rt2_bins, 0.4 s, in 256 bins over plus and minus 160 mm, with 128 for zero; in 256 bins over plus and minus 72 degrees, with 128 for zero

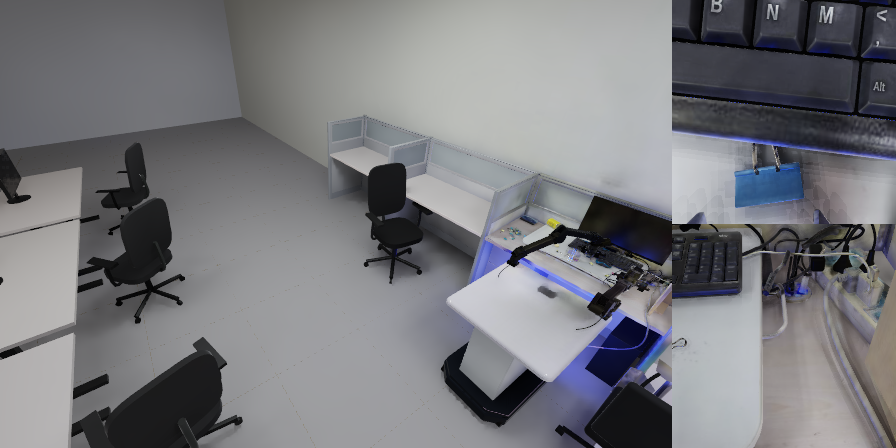R 239 -312 191, 94 -4 -34, -4 -100 0, 70. L 482 4 81, 48 11 -87, 21 -98 0, 40. Camera -2172 -513 1573, 46 71 -54, 84 -55 0

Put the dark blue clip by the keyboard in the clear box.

0 128 128 128 128 128 128 53 131 128 117 127 128 128 146
